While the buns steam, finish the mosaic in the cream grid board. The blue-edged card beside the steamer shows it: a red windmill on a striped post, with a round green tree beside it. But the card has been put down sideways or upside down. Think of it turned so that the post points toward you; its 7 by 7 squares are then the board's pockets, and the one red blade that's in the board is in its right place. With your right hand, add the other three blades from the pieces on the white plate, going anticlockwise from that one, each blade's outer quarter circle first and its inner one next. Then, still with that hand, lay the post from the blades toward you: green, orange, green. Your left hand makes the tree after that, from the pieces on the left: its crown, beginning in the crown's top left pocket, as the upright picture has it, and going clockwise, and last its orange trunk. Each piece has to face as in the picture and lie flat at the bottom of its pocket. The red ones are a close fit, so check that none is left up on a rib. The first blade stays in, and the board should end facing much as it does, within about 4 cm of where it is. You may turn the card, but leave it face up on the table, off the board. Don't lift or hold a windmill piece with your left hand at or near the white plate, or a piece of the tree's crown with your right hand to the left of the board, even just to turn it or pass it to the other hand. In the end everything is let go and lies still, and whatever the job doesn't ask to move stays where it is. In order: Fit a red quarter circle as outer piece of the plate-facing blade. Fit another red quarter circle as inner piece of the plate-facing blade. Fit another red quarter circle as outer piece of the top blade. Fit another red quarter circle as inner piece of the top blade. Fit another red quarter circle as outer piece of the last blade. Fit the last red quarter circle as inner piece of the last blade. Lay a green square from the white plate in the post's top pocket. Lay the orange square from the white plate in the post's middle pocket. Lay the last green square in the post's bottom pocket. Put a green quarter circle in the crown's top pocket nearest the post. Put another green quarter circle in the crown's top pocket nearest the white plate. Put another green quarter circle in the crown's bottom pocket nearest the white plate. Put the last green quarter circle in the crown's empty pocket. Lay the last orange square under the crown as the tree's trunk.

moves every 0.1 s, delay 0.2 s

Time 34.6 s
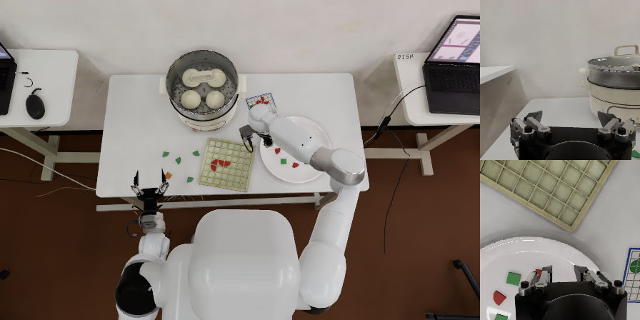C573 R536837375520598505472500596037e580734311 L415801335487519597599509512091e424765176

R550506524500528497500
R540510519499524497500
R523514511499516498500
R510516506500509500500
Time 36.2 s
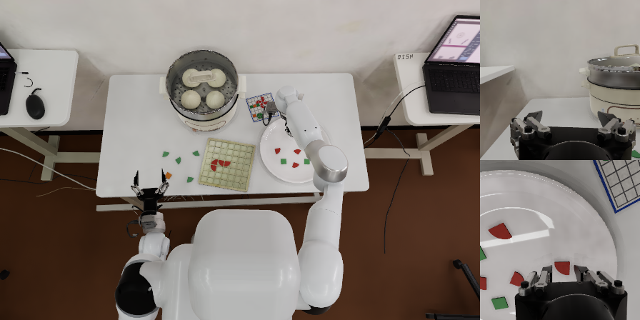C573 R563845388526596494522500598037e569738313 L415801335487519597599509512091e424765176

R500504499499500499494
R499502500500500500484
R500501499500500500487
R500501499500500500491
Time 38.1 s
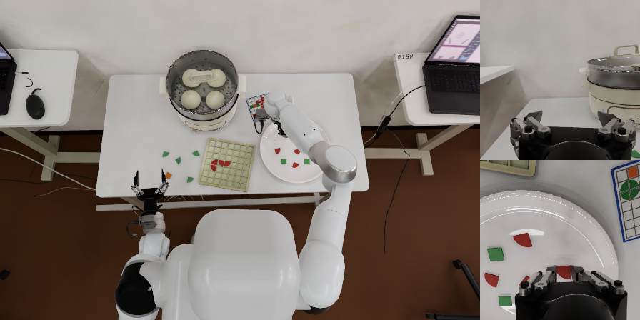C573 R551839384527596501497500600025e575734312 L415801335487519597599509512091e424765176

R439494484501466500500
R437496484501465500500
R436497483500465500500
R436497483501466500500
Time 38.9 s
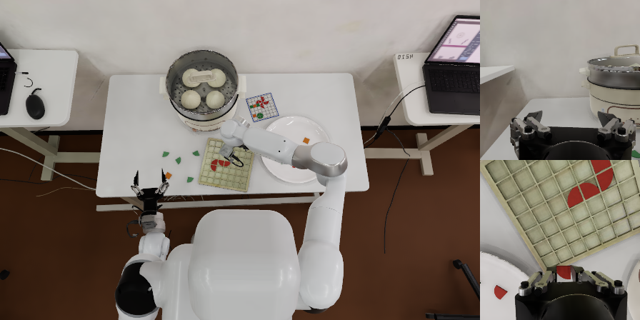C573 R505838371515596522417501555025e567731316 L415801335487519597599509512091e424765176

R458514488500478500500
R475516493500487500500
R487516497500494500500e491516496
R496510499e497513496
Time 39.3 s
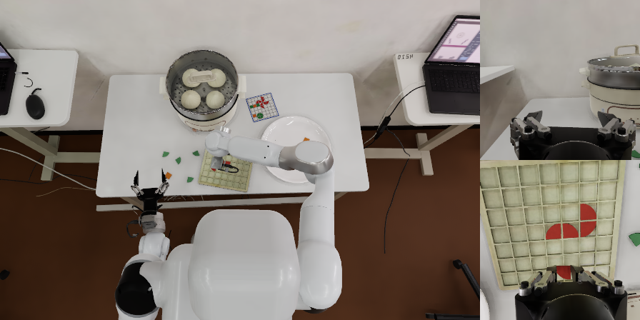C573 R487843366506596526403500522025e559731318 L415801335487519597599509512091e424765176

R497504498
R498499500
R498498502
R498498502
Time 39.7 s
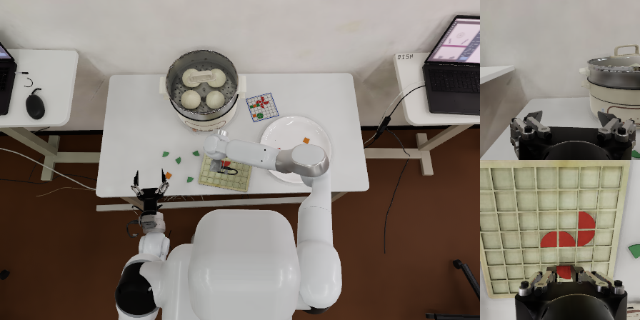C573 R486847365505596526402500519025e557735317 L415801335487519597599509512091e424765176

R498498502
R499498501
R500498501
hold
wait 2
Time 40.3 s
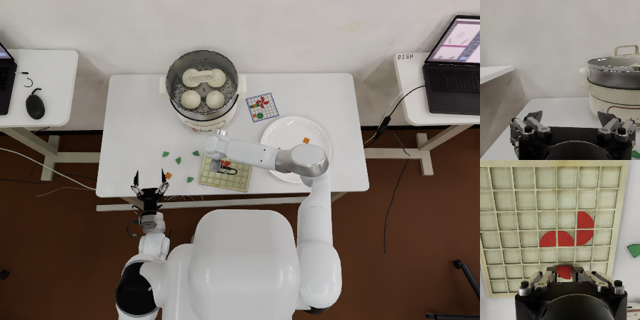C573 R485846365505596526402500519025e557735317 L415801335487519597599509512091e424765176

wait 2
R500502501500498500500
R500504502
R501504502
R501503501
R499502499500499500514
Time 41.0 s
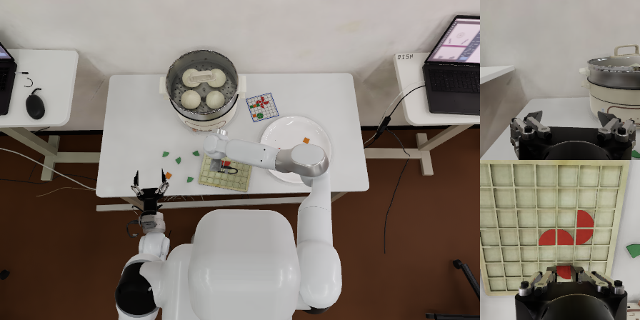C573 R485846366505596527401500517025e557735317 L415801335487519597599509512091e424765176

R499502499500499500513
R500502499500500500510
R500502499
hold
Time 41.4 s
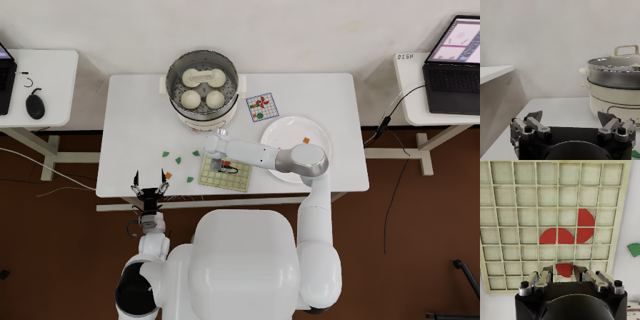C573 R485846366505596527401500517035e557735317 L415801335487519597599509512091e424765176

hold
hold
R497500501
R493500502
R492499502
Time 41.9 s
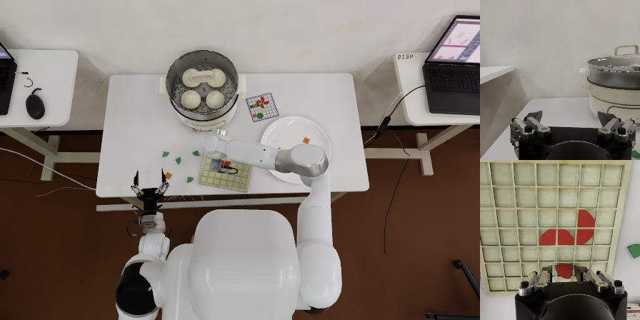C573 R485847366505596527401500517036e556735317 L415801335487519597599509512091e424765176

R493500500e496510497
R498499501e501510496
R501500500
R504499509
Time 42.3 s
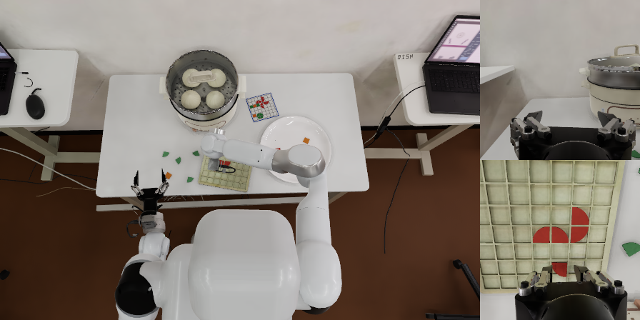C573 R483847367505596528401500516036e554736317 L415801335487519597599509512091e424765176

R505499516
R497499519
R488499517
R486499507e487508497
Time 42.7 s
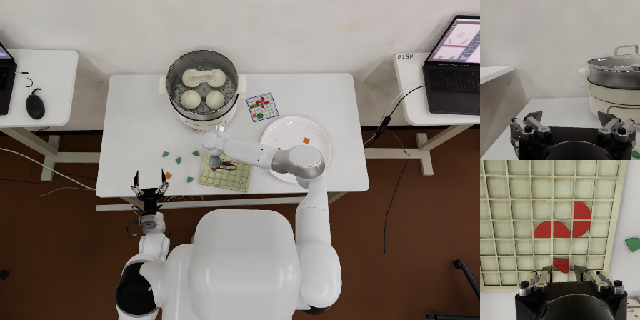C573 R484847370505596527401500517036e554738316 L415801335487519597599509512091e424765176

R490499497e495510496
R495502490
R497501491
R499498495
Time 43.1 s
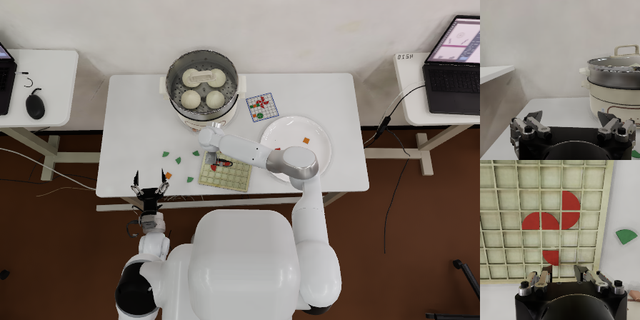C573 R480847373505596527401500517036e550740316 L415801335487519597599509512091e424765176

R500495498
R506496497500500500480
R511497496500500500480e514505497
R513499496500500500485e515506496
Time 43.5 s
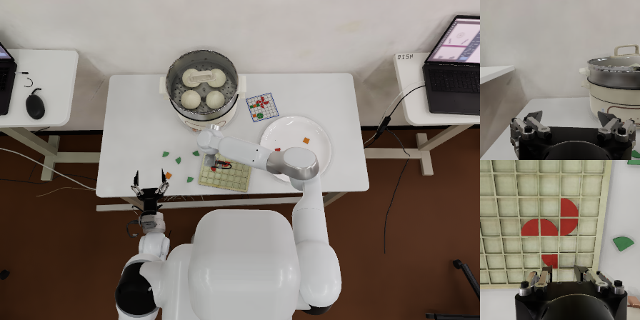C573 R479847370504596527401500516034e551740315 L415801335487519597599509512091e424765176

R509501495500501500495
R507502496500500500492
R507502497500500500492
R508502497500500500495
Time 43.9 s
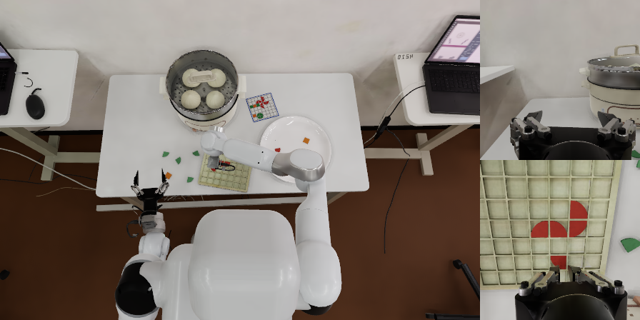C573 R483846369505596527401500517016e555742314 L415801335487519597599509512091e424765176

R506504498
R503506499
R502505499
R502502500
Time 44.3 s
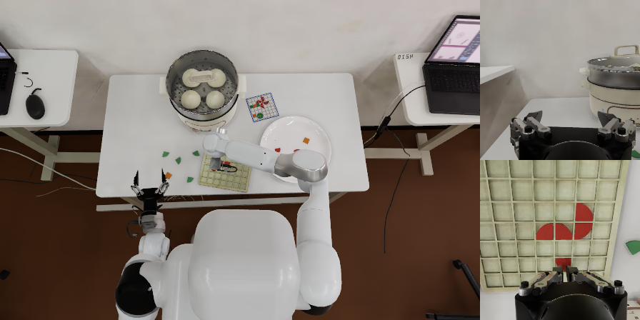C573 R485847368504596528401500516009e557742314 L415801335487519597599509512091e424765176

R502502500
R502502500
R502502500
R501501500
R501501500
R502502500
R506490499
R511478498499501500500
R533471496497502500528
R552470496497504501528
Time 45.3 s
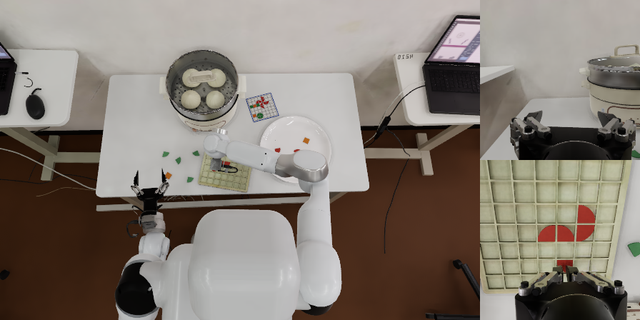C573 R486846367505596527401500516009e560741314 L415801335487519597599509512091e424765176

R570480495496505500521
R575488493496505501506
R576494492496505501500
R575496491496505501500
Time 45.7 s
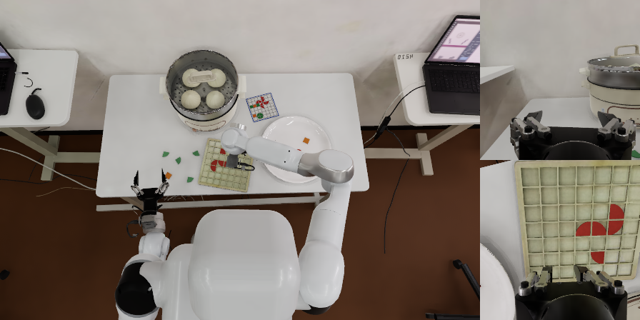C573 R504838363504598521402500520036e577736311 L415801335487519597599509512091e424765176

R574497491496505501500
R574497490495506501500
R575499490495506501500
R574501491496506501500e539493465
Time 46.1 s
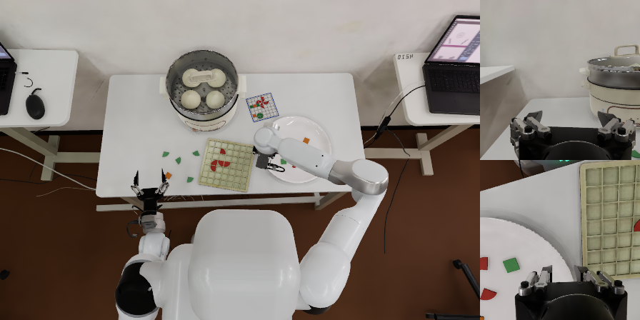C573 R532838358503599514403500526037e597731301 L415801335487519597599509512091e424765176

R565505492497505500500e531498468
R556510491497505501500
R536514494498503501500
R524515497
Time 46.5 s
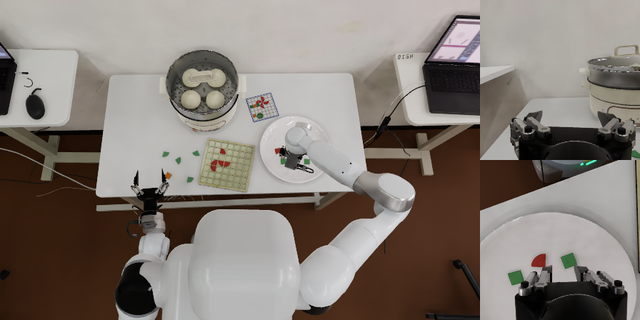C573 R557839354502600508405500531037e610728290 L415801335487519597599509512091e424765176

R508510498
R504504498
hold
hold
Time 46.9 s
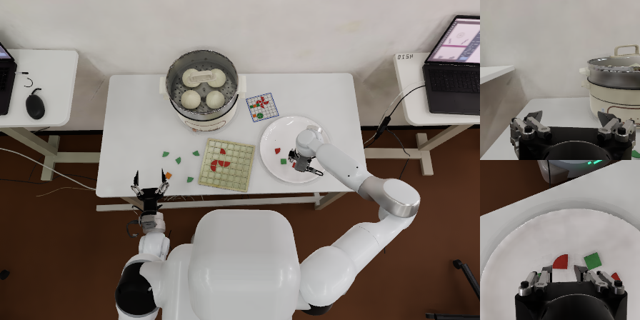C573 R564844353502600507406500533037e613729286 L415801335487519597599509512091e424765176

hold
R503503501499503500500
R505508501499507500500
R503509501500505500500
R499508499
R498505500500500500494
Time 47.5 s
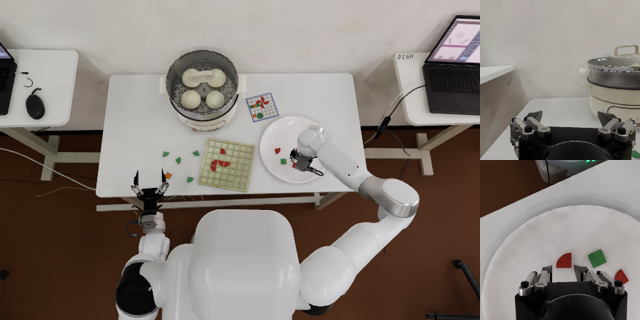C573 R566845353503600506408500538037e613729286 L415801335487519597599509512091e424765176

R499503500500500500494
R499501500500500500484
R499501500500500500487
R499501500500500500491
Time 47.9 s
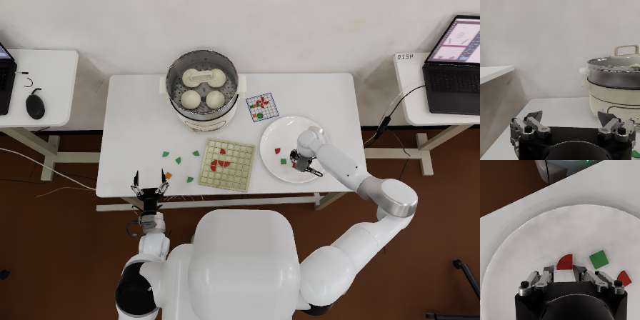C573 R566847353503600506408500538031e612730286 L415801335487519597599509512091e424765176

hold
hold
hold
R499501499500500500506
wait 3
R495490499
R491480500
R472474504500497500500
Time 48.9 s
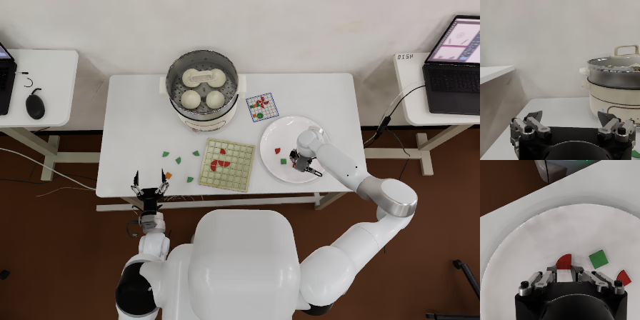C573 R566847353503600506408500539025e612730287 L415801335487519597599509512091e424765176

R456473509501496500500
R438480510501494501500
R433487510501494501500
R431492509501494501500
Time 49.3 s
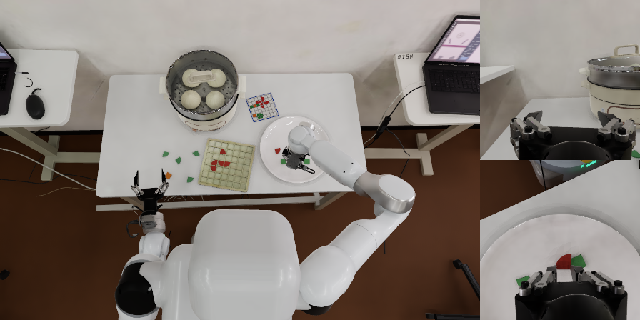C573 R555839353504600506407501536025e608730291 L415801335487519597599509512091e424765176

R432495509501494501500e461514527
R432496508500494501500e457513526
R432498507500494501500
R431499506500494501500
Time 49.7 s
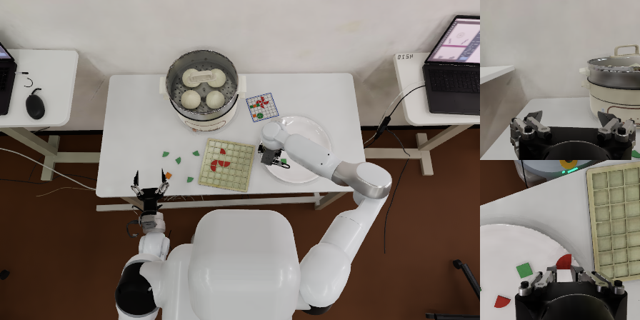C573 R530837357503600506404501529025e595734301 L415801335487519597599509512091e424765176

R432499507500494500500
R433501508500494500500
R434504507501494501500
R445510505501495500500
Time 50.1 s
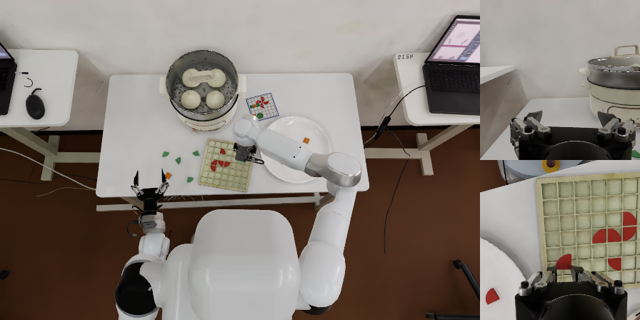C573 R505838360502600506403501522025e577738310 L415801335487519597599509512091e424765176

R455515503500496500500e455502508
R473518500e469502504
R487516501
R496509502
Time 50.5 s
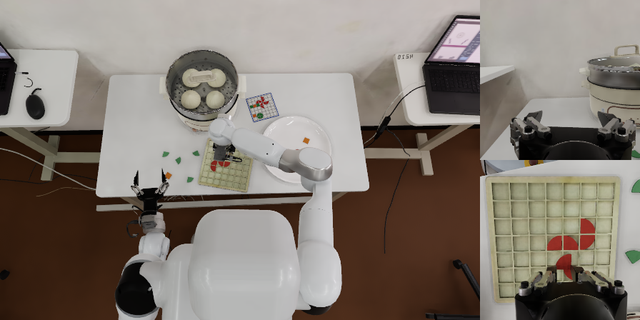C573 R486843362501600507401500517025e559740314 L415801335487519597599509512091e424765176

R499503500
hold
hold
hold
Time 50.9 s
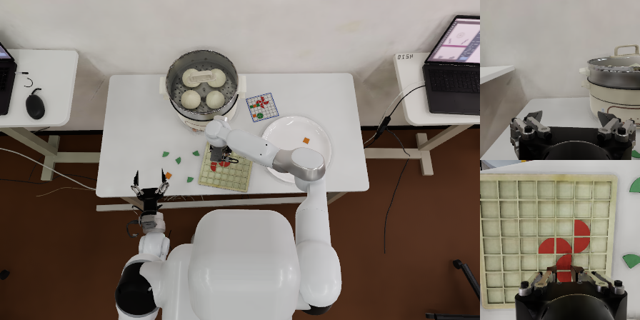C573 R484846362501600507401500516025e555741315 L415801335487519597599509512091e424765176

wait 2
R501501501
R502503501
R502503501
R501502500
R501502499500499500514
R501502499500499500513
R501501499500500500510
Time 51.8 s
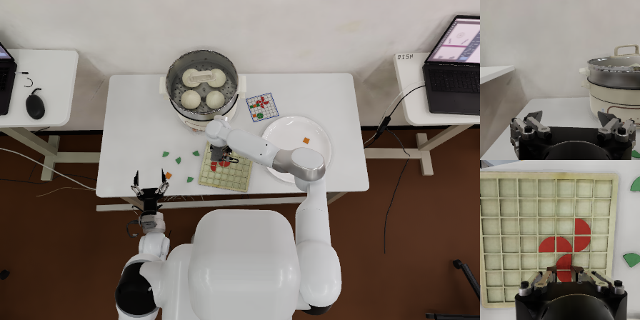C573 R484846363501600507401500516026e555741315 L415801335487519597599509512091e424765176

hold
hold
hold
hold
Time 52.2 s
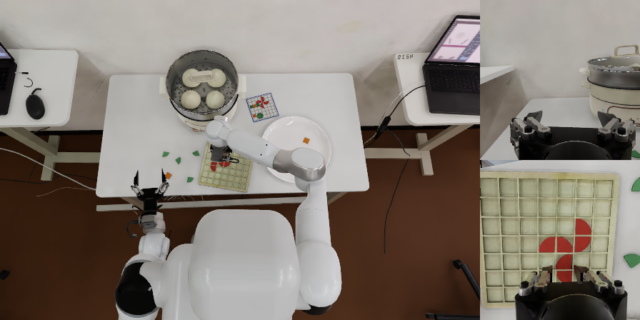C573 R484847362501600507401500516036e555741315 L415801335487519597599509512091e424765176

R496500500
R493500501
R491500501
R492500501
R496500499
R500499497
R500499490
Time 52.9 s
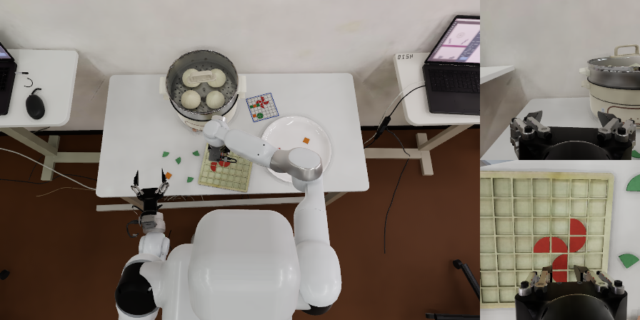C573 R482847363501600507401500516036e553741315 L415801335487519597599509512091e424765176

R499499485
R491501485
R485501489
R487501497
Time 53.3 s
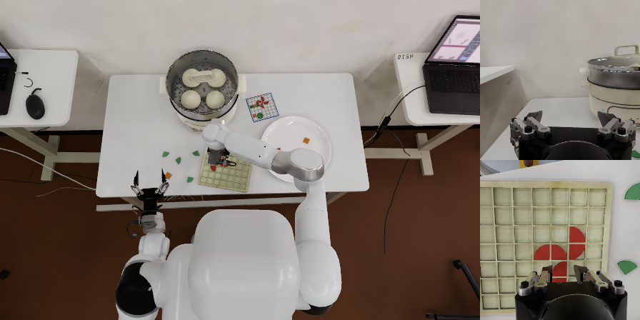C573 R481847359501600507401500516036e554742314 L415801335487519597599509512091e424765176

R492500504
R498500508
R498499508
R498497506
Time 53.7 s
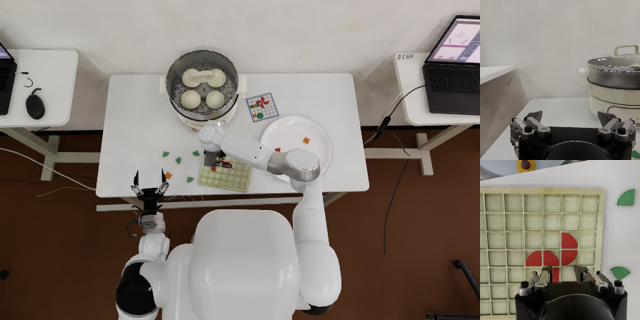C573 R478847358501600507401500516036e551742314 L415801335487519597599509512091e424765176

R498495504
R504495504500500500480
R509497503500500500480
R512498504500500500485
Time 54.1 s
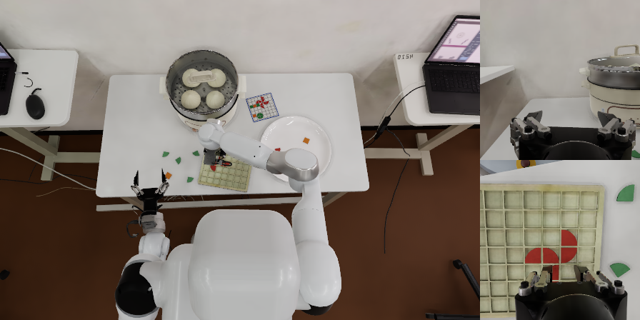C573 R478847360501600507401500516034e551742314 L415801335487519597599509512091e424765176

R509498503500500500495
R507499503500500500492
R506500503500499500492
R506501503500500501495
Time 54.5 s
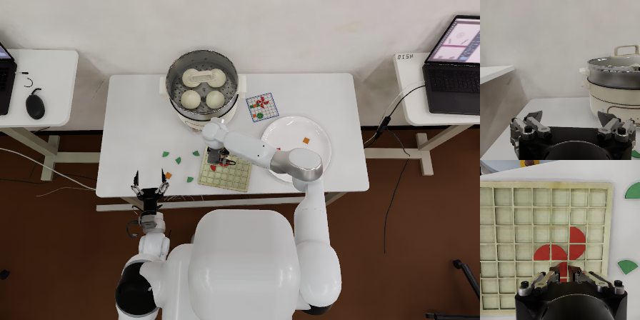C573 R482847360502600506401501516016e553742314 L415801335487519597599509512091e424765176

R504503502
R502505501
R500504500
R501502501
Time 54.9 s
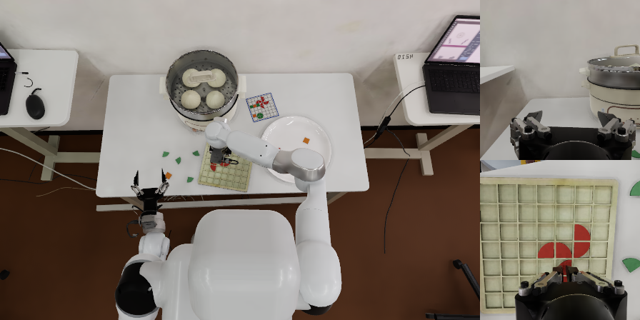C573 R483847361501600506401500516009e555742314 L415801335487519597599509512091e424765176

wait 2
R505491501501498499500
R509480501501497499500
R528473504503490500528
R546472508505484500528
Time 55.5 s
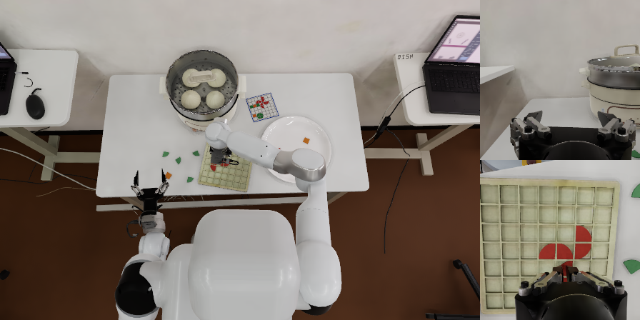C573 R484846360501600507401500514009e557741314 L415801335487519597599509512091e424765176

R565481511506482499521
R570488510506481500506
R572494508505481500500
R573497508505481500500
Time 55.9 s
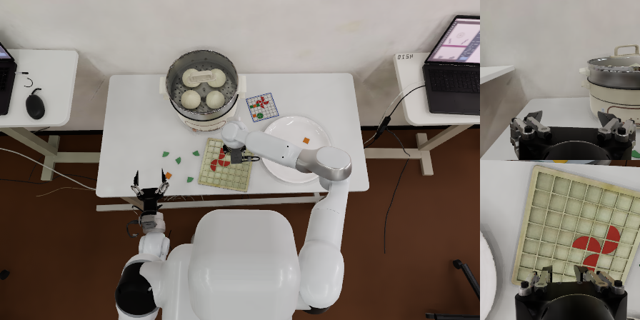C573 R500838362498599513401499490036e575733312 L415801335487519597599509512091e424765176

R573498508505481501500
R573499507505482501500e550471474
R574499507505482501500e543468474
R575498507505481500500
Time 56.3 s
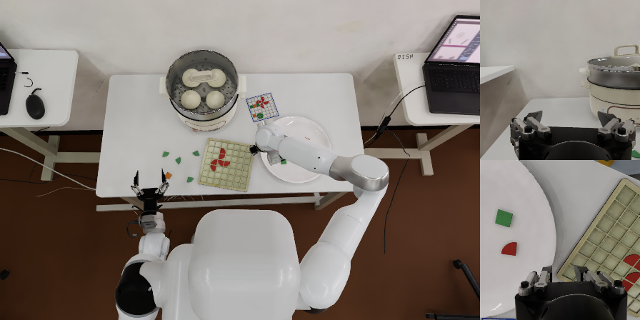C573 R525837365490598519408499460037e596726303 L415801335487519597599509512091e424765176

R574500508504482501500
R572504508504482502500
R564507508504486501500e514478489
R556510506503489501500e506484495
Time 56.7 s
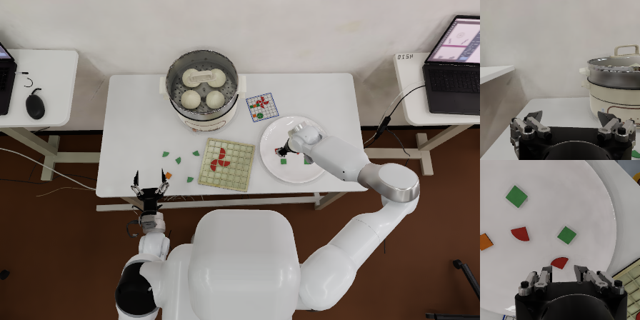C573 R550838367480596521425499434037e610716294 L415801335487519597599509512091e424765176

R536511506502492500500
R524513505501496499500
R508509502
R502504500
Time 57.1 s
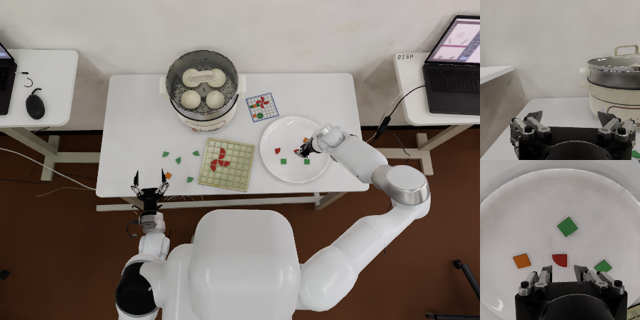C573 R568842369475594521435500424037e613711291 L415801335487519597599509512091e424765176

hold
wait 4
R500504502
R501509502500498500500
R501510500
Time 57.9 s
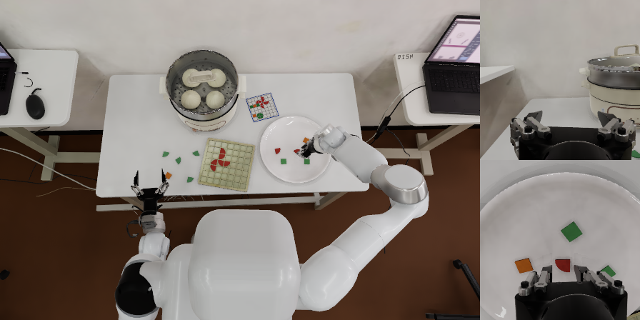C573 R569844369475595521436500423037e612712292 L415801335487519597599509512091e424765176

R501509499
R500506499500500500494
R500504499500500500494
R501502499500500500484
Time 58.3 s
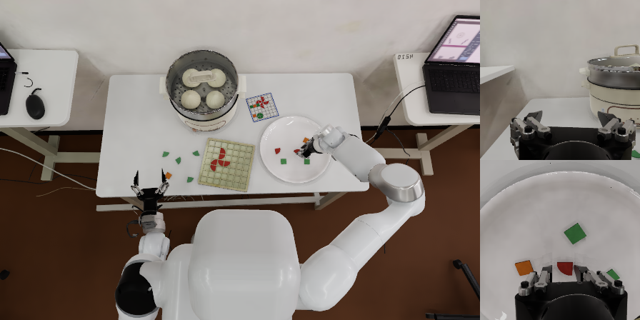C573 R569847370475595521438500422036e611714293 L415801335487519597599509512091e424765176

R501501500500500500487
R501501500500500500491
R501501500500500500495
hold
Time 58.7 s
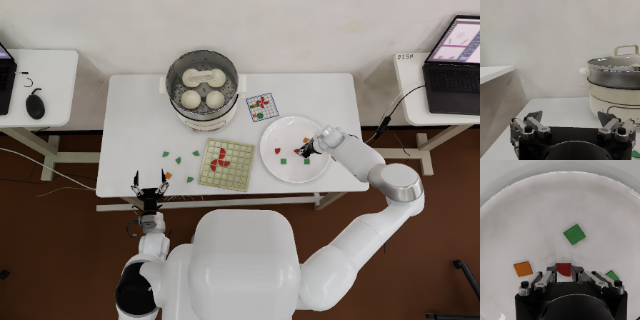C573 R569847369474594521438500422025e611714293 L415801335487519597599509512091e424765176

hold
R500501499500500500506
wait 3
R495490499
R490480499500499500500
R469474500500495500500
R453474502501493500500
R436480501501491501500
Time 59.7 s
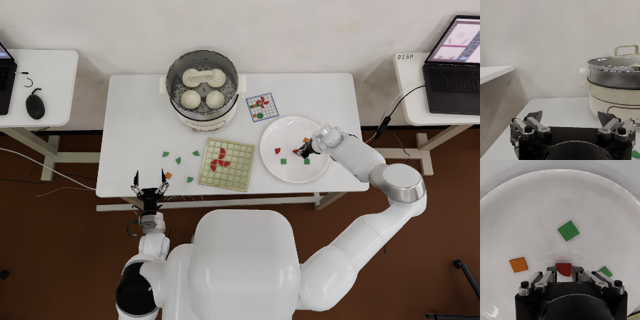C573 R567844368475595519439500421025e611712293 L415801335487519597599509512091e424765176

R430486501501491501500
R429491499501490501500
R428493498500490501500
R430496497500490501500
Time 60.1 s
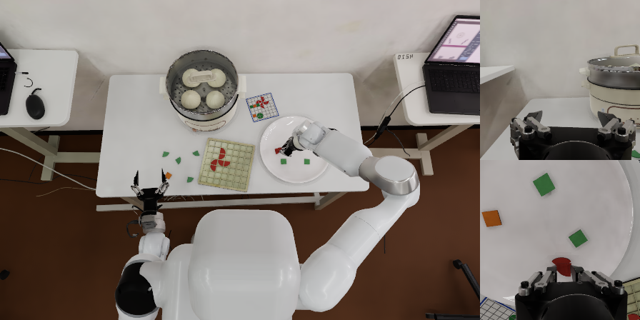C573 R545838368473595517447500415025e605711299 L415801335487519597599509512091e424765176

R429497498500490501500e459499529
R431499498500490500500e455497529
R431498500501490499500
R431498499501490500500
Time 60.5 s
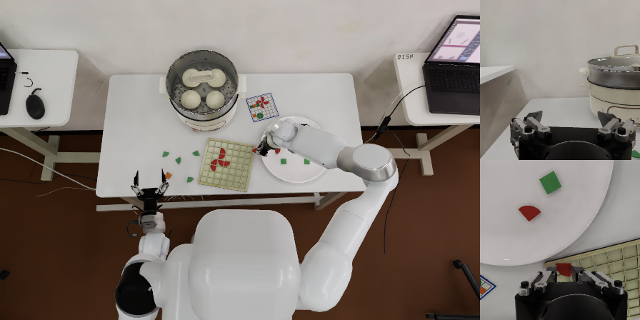C573 R518838367470595513459499409025e593712309 L415801335487519597599509512091e424765176

R430499498501490501500
R432503496500491500500e445503519
R432505496500491500500e441504516
R442510497501491500500
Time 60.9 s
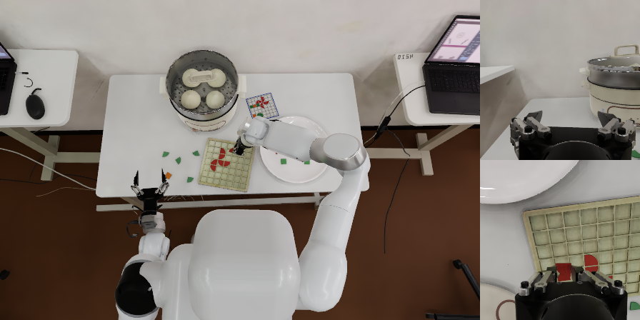C573 R493838367469595510470500405025e575714318 L415801335487519597599509512091e424765176

R451514498501493500500
R471518497500496500500
R482517498
R494511500
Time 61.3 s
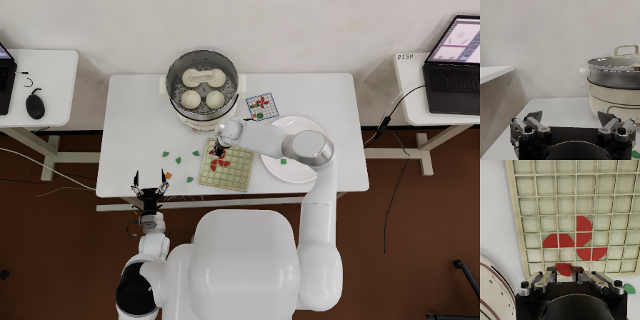C573 R473842366468595507480501402025e557717322 L415801335487519597599509512091e424765176

R498504500
hold
R499498501
R499498501
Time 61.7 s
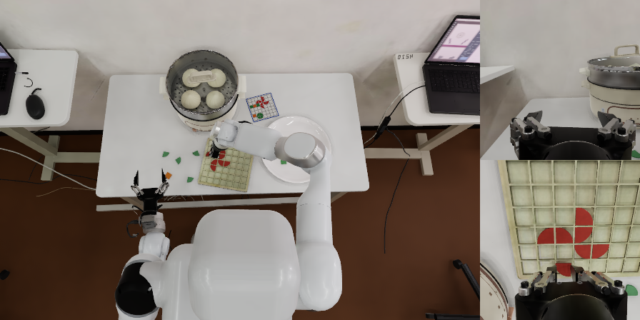C573 R470846366468595507481500402025e553721322 L415801335487519597599509512091e424765176

R500498501
R500498501
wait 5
R499502501500498500500
R497504501500497500500
R498504501
R499503499
R500502499500500500514
R500502499500500500513
